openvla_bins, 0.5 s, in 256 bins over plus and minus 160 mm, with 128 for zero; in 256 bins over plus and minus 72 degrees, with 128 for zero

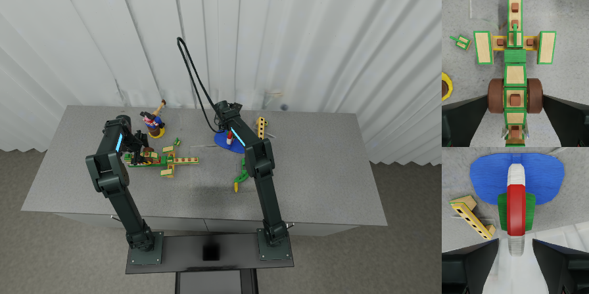R 66 -110 1152, 22 -1 97, -91 -36 21, 46. L -351 33 1066, 23 44 87, 4 89 -46, 72. Camera 1137, -1 -46 -89

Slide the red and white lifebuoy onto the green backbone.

129 129 129 128 129 127 14 128 128 128 128 128 128 168
